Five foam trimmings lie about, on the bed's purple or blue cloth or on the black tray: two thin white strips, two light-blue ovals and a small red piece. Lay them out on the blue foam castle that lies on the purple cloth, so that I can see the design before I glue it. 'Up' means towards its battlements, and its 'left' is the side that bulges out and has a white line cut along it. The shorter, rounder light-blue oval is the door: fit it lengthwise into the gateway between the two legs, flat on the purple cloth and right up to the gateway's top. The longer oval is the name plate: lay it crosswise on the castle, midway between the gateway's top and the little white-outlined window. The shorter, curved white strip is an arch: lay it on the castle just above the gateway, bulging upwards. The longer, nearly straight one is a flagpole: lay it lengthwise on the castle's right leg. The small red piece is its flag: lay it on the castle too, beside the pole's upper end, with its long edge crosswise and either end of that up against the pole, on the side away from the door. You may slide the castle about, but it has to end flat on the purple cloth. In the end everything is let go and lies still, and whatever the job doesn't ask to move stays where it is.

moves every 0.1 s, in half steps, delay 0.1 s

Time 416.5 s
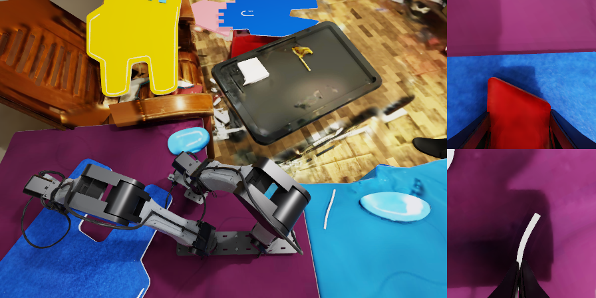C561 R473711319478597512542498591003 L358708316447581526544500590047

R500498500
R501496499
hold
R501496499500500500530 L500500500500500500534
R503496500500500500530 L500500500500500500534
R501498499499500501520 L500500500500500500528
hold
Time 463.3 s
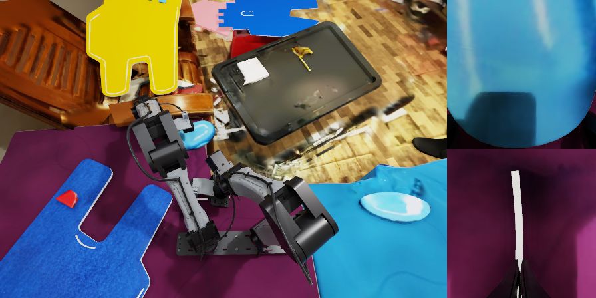C561 R485711312458591500502501600004 L454712373533594512534500406097

L513506499
L509506497
L506506497
L506506497
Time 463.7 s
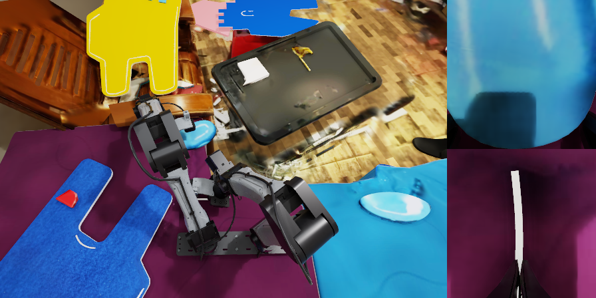C561 R485711312458591500502501600004 L455712374533594512535500406097

L506506497
L506506497
L507506496
R500500500500500500531 L507506496499502499485
R500500500500500500531 L506506497499502499485
R500500503501500499521 L504506496499502499488
R500500500500500500500 L500500500500500500488
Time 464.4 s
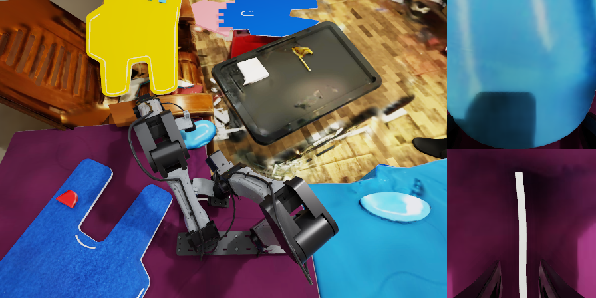C561 R485711312458591499502502600033 L456712374533594512535500406095

L500500500500500500488
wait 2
R494494506 L497490508
R487488512501500499500 L494480517
R484472518 L490458507
R483458522506500500500 L486442488
R487438521507502502500 L481436460496490499490
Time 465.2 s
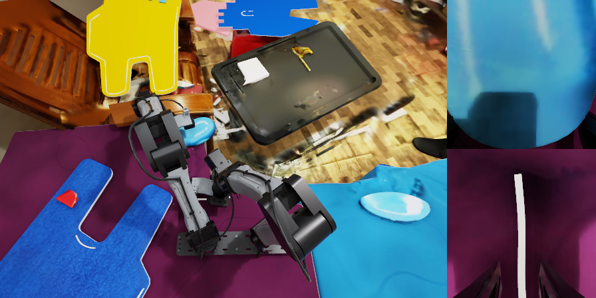C561 R484710312459591497502504600034 L455709376532594513534501406095

R491426517507504502500 L474424447499484499490
R501426521506510500500 L456418440501468501490
R509434527504516501500 L449428433500456500490
R523454536501528499500 L452444435499448499490
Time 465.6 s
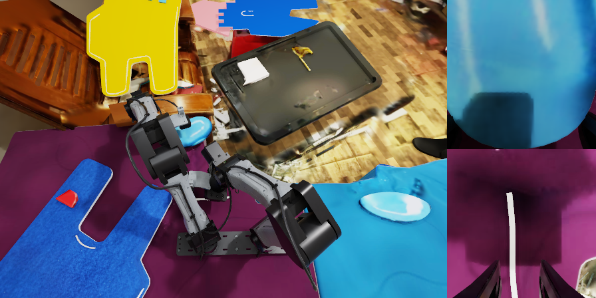C561 R483701315459591500503502600034 L452701369531594515542501409095

R535466544501536499500 L457456441499446499490
R537470553504542499500 L461460454500444500490
R539468560507542502500 L462462467501444501490
R540466562510544502500 L462464478503442503490
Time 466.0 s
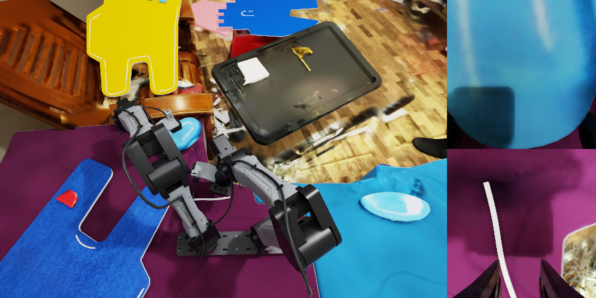C561 R489699320461592504520505598034 L446696359528594521564498423095

R541466563510544502500 L465470484503442503490
R541464560510544502500 L465474489501440504490
R544464560510544502500 L463478494503440506490
R548464559510544499500 L460478496504438507490
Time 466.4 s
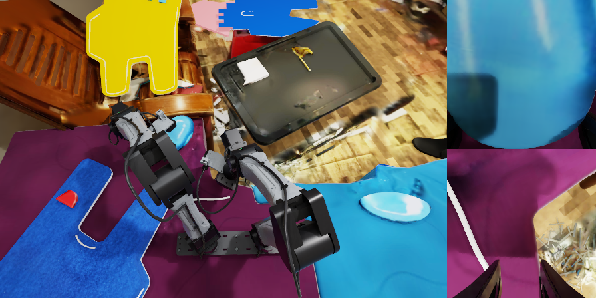C561 R497698327464593512542504591034 L444693356523594526582496443095

R550464557510544499500 L460478496503438509490
R553464555510544499500 L459476498503436509490
R557464553510544499500 L456476498503436509490
R560464551510544499500 L458476496503436509490
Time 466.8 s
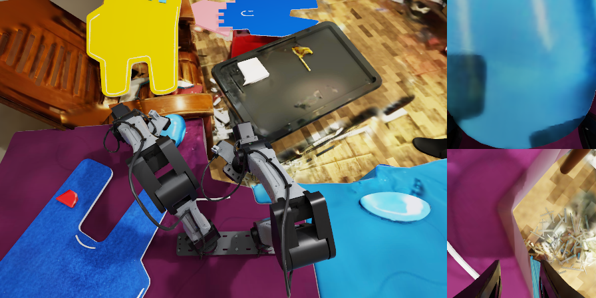C561 R505696333469593519561504579034 L442692355514594530595496468095

R559464549510544499500 L458476496503436509490
R561464546510544499500 L458476496503436509490
R563464545509544497500 L459474498503436509490
R566464542509544497500 L459474498504436510490
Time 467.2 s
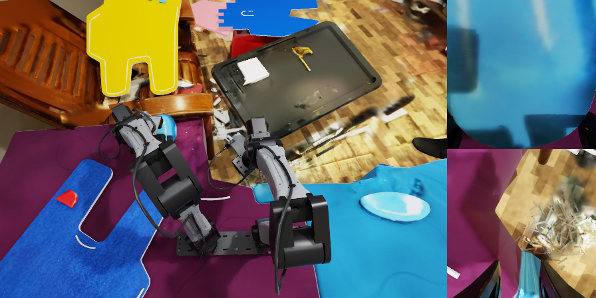C561 R515694338475593526577503564034 L439691354505595531600496496095

R566466539509542497500 L458474496504436510490
R567470535506542497500 L460476496504438510490
R570470532506542497500 L462476498504438510490
R572470531506542497500 L463478497504438510490
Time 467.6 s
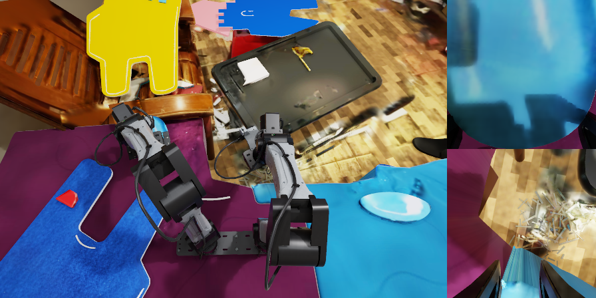C561 R525692342482593531589502545034 L436691353496595530597497525095

R572468528506542497500 L462478495504436510490
R572468525506542497500 L461478494505436511490
R573468524504542496500 L461478494504436513490
R573468521506540494500 L461478494504436513490
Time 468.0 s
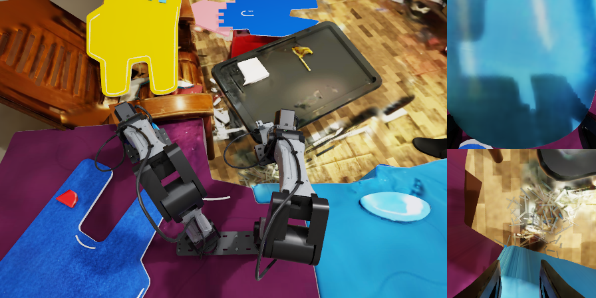C561 R536690344489594533597502525034 L434691352488596527586497551095

R575468517506540494500 L461478494504436513490
R575468514506540494500 L458480494504436513490
R576468513504540496500 L458482494504436513490
R578468511504540496500 L458484494503436511490
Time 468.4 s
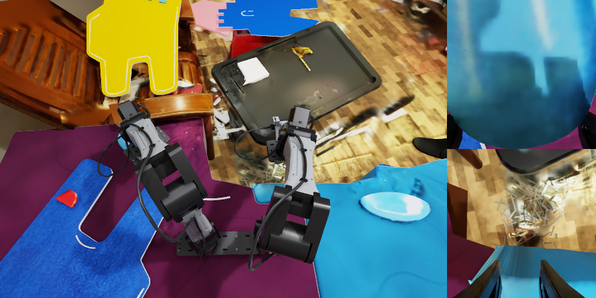C561 R547688345497594533600502505034 L432691351480596521568498573095

R578466508506540494500 L458488494501436513490
R576466504506540494500 L458490494500436511490
R575466503506538494500 L459494489498436510490
R576466501506538494500 L461494488498436510490
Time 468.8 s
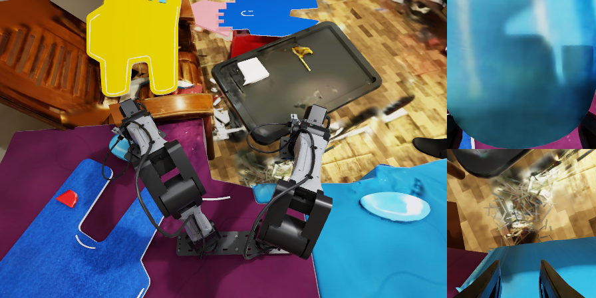C561 R558686344503595532599501485034 L429691350474595515545499589095

R576466499504538496500 L461494485498436510490
R576466496503538494500 L463496485497438511490
R577466493504538493500 L463498485497438511490
R575468489504536493500 L465500484497438511490
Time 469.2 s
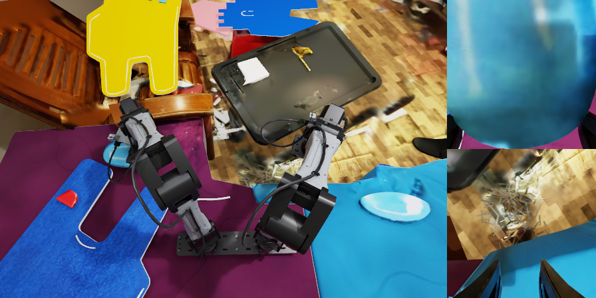C561 R568683342509595531594502467034 L426693349471596506518499598095

R575468486503536494500 L464500482497438511490
R577470484503536494500 L465500481496438513490
R577474484503536494500 L464500480496436513490
R574480479504536493500 L465502478494436511490
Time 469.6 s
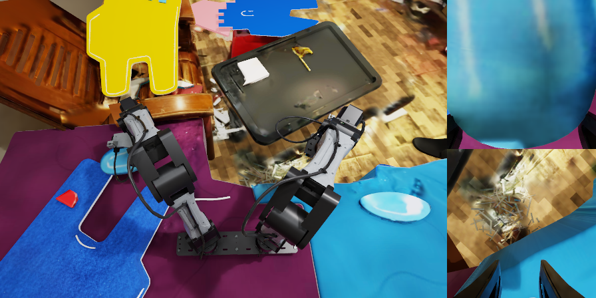C561 R580681338514595527586502449034 L424696348471595496487500599095

R575484477503536492500 L465502475494436511490
R574486476503536492500 L465502475494438511490
R577486479503536492500 L467502471493438510490
R560482490504526490500 L468496473493454510490
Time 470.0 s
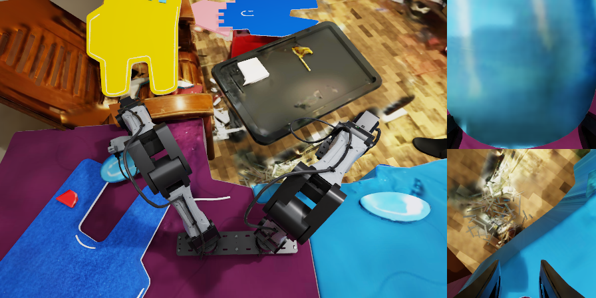C561 R588683333517596523577501436034 L422698348472595489463500593095

R557480490506524489500 L469496471493456510490
R554480490506522489500 L472496471491458508490
R557480490506522489500 L471498473491460508490
R555480491504520487500 L471500473491460508490
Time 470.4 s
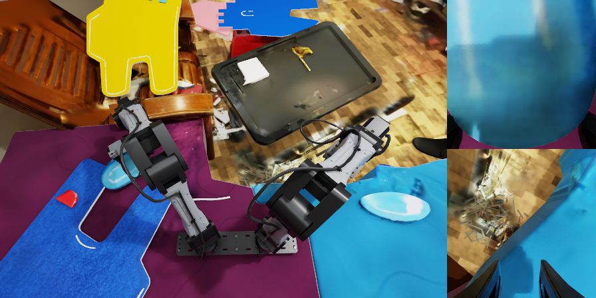C561 R593684329519596520569501427034 L421700347475595484445500584095

R548480495504516487500 L474498470490462507490
R544478497506514486500 L474496473490464507490
R542478498506514486500 L475496474490468507490
R542478498504512487500 L476498473490466507490
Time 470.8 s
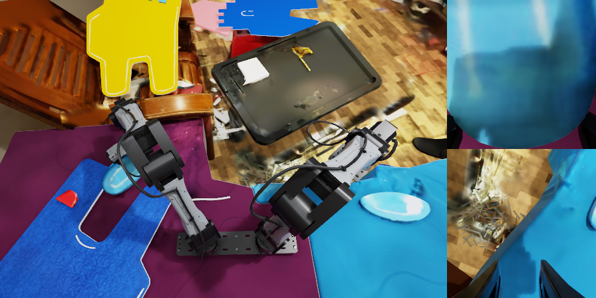C561 R597684327520596518564501423034 L419701346478595480432500574095

R540480498504512487500 L476500470490464507490
R538480499504510487500 L478498471490468507490
R534478503504508487500 L479498473490472504490
R530478508506506489500 L481496474490476504490
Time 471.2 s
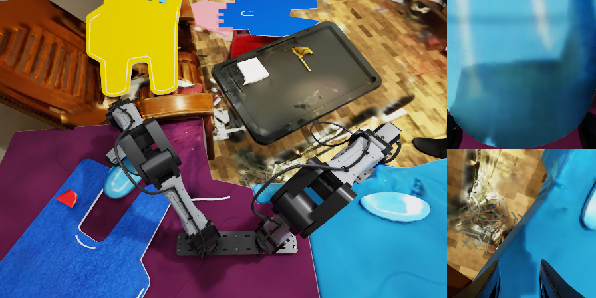C561 R599685325521596517561501420034 L418702345480595476422500563095

R527478508506506489500 L482494476490482504490
R527476508504506487500 L485494476490488504490
R528476509504504487500 L489492477490492504490
R527476508504504487500 L488492479491494503490
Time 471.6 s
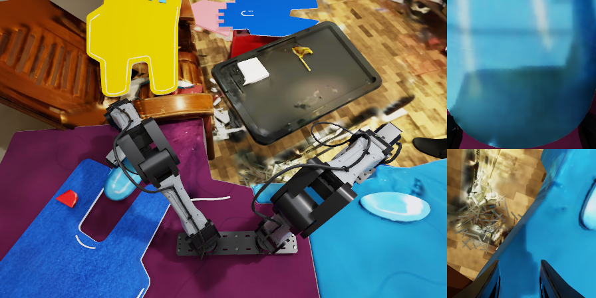C561 R599685325521596517560501420034 L417703345481595474418499557095

R527476508504504487500 L488492479490496501490
R527476508504504487500 L488492479490498501490
R527476508504504487500 L486492480490498501490
R527476508504504487500 L486492480491498503490
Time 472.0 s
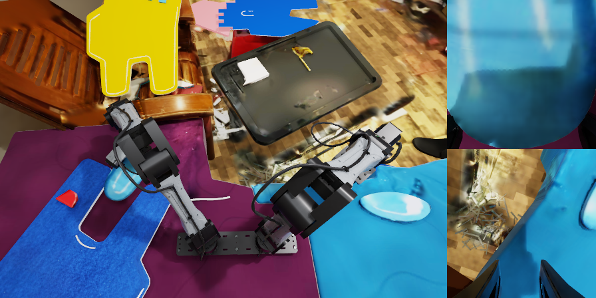C561 R599685325522596517560501420034 L417703344482595474417499556095

R524478508504504490500 L486492480491498503490
R517484506504502493500 L486494480491498503490
R508492503 L486494480491498503490
R503496500 L486494480491498503490
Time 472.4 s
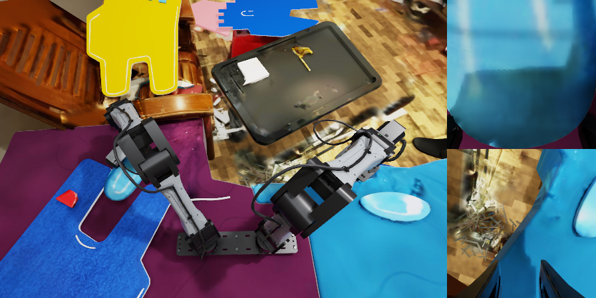C561 R602682326526595518559500419034 L417703345482595474417499556095

L486494480491498503490
L486494480491498503490
L488494481491498503490
L490494487491498503490
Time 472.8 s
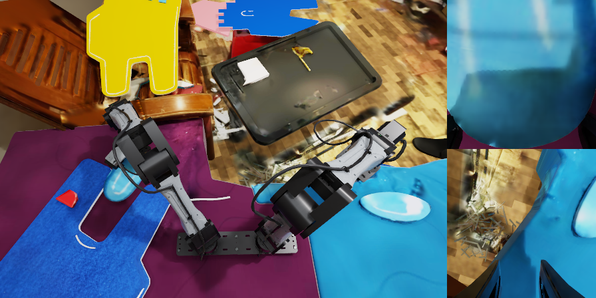C561 R602682326526595518559500419034 L416702343482594473417500555095

L493496493494500503490
L496496496
L497496494
L497498494
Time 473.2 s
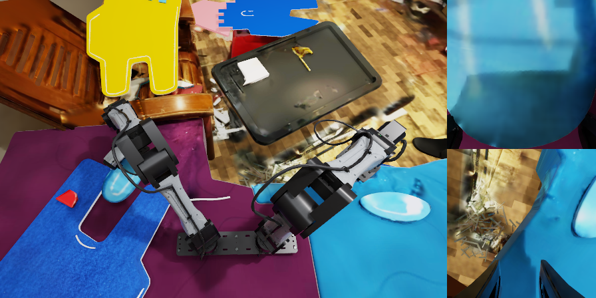C561 R602682326526595519559500419034 L416702343482594472417501555095

L496498496
L496498496
L496498496
L496498496
L496498496
L497498497
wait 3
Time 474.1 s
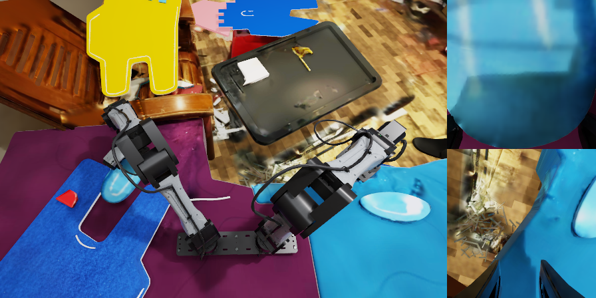C561 R602682326526595519559500419034 L416702342481594471417501556095

hold
L501504499
L503510497
L504516499
L504518499
L506522497
L506524497499500499490
L506528497
